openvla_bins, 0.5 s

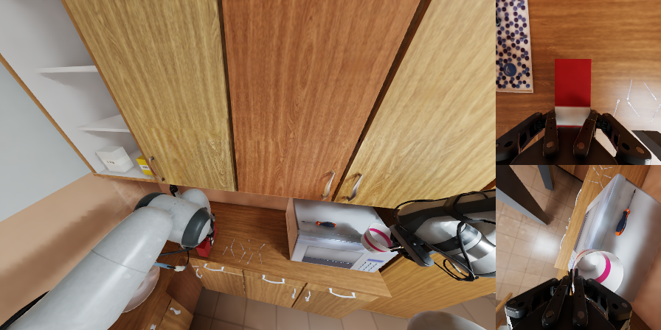R 612 353 582, -1 66 75, -18 -74 65, 8. L -293 511 989, 2 76 65, 98 10 -15, 56. Camera 1068, -2 -82 -57

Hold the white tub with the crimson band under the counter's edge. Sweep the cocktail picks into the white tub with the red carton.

136 169 95 99 104 102 0 179 137 115 129 125 129 202
